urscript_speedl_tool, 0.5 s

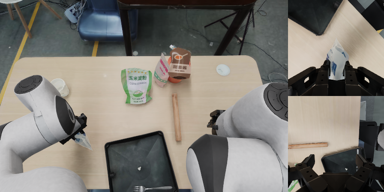R 202 562 91, 1 100 0, -4 0 -100, 85. L -269 716 141, 6 98 -19, -72 -9 -69, 21. Camera 882, -1 92 39, 100 1 0

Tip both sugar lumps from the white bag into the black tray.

speedl(in_tool([0.000, 0.000, 0.000, 0.00, 0.00, 0.00]), a=5) # right
rq_move(0) # right
speedl(in_tool([-0.008, -0.003, 0.052, -0.03, -0.16, 0.02]), a=5) # left
rq_move(193) # left
